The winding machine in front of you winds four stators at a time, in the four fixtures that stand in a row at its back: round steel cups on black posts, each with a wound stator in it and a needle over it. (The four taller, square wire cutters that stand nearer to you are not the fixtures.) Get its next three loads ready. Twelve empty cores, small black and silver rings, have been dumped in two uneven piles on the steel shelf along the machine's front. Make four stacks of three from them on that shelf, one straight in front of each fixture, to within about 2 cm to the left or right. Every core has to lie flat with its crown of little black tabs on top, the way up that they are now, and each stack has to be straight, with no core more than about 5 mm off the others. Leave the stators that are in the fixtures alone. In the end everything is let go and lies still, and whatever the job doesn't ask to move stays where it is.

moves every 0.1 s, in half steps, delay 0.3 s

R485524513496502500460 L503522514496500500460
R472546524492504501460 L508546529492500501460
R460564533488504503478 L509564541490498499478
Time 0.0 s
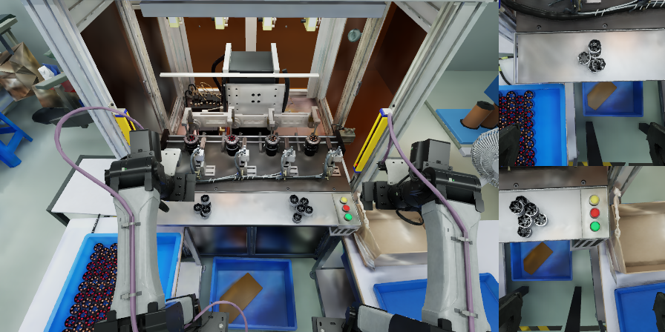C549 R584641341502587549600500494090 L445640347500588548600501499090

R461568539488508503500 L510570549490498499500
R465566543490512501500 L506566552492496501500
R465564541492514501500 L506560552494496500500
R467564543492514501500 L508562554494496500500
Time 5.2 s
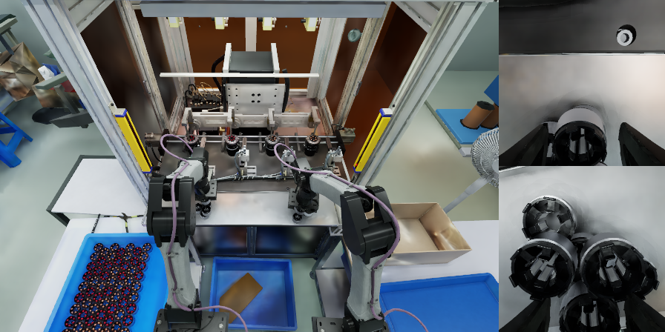C549 R546710373503598517598501480050 L454709383501599516600499500050

hold
hold
hold
R500498502500500500477 L500500500500502500477
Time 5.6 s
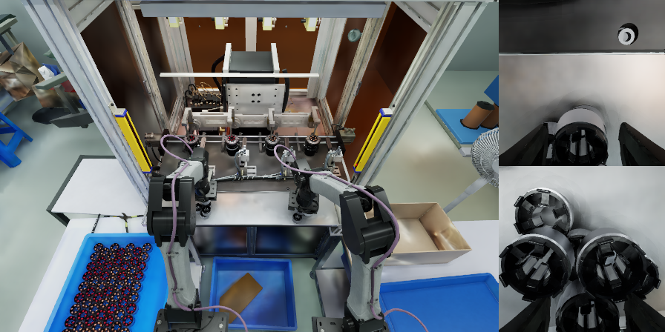C549 R546711372503599516598500480050 L454709383500599516600500501050

R502498502500500500477 L500500500500502500477
R500498502502500500487 L500500500500502500488
R500498502502500500493 L500500500500500500494
R500498502502500500493 L500500500500500500494
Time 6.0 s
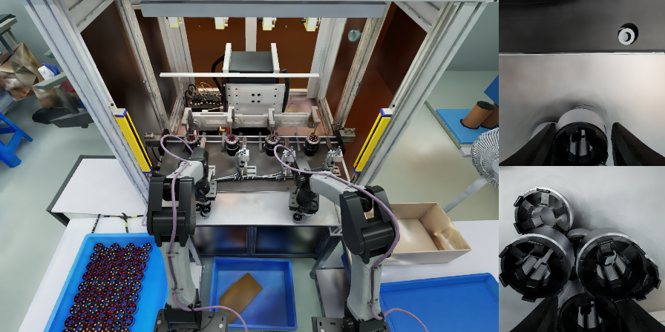C549 R546711372503599516598500480037 L454709383500599516600500501036

R500498500500500500493 L500500500500500500494
R502500500 L500500500500500500504
hold
R498450496 L500452500
R493400492 L500402500
R470400498502494500490 L527402486
R444410508506490502490 L552414476506500500500
R430442505504488502504 L567440459
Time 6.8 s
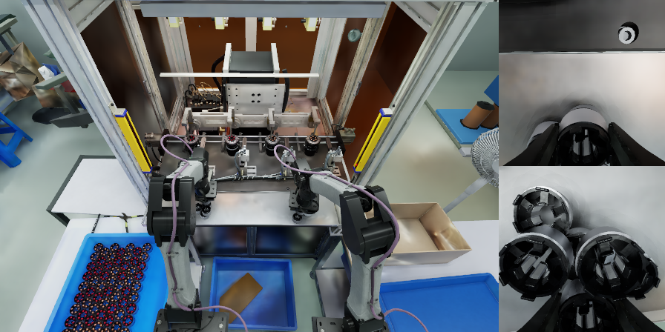C549 R547710371503599515598500480034 L454708382500599515600500501034

R428476502500488500500 L578468450
R432496505498488500500 L572488450
R436512507498490498500 L563492459506492500500
R440526509498490500500 L558504473510492499500
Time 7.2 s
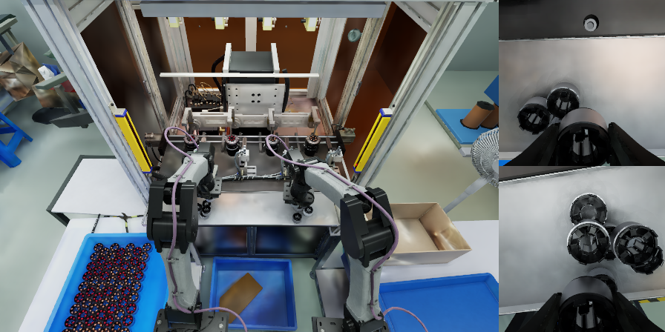C549 R538699373502598518599501486034 L461700379501599515600500498034

R445530510500490500500 L553510486514492499500
R449530514502490502500 L548516492514492499500
R461520517504492502500 L532504502514492499500
R473520518506496504500 L519500513516492497500
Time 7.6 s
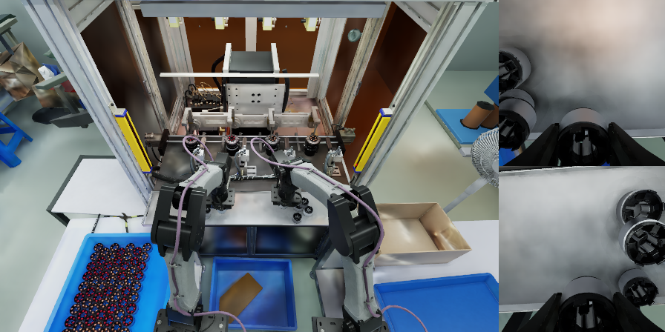C549 R529703373502599515600499493034 L472705370500599510600500497034

R483520519508498503500 L508502519514492497500
R489524519506500504500 L503506516512494499500
R493530511 L503506516510494499500
R494532506 L501508512508494499500
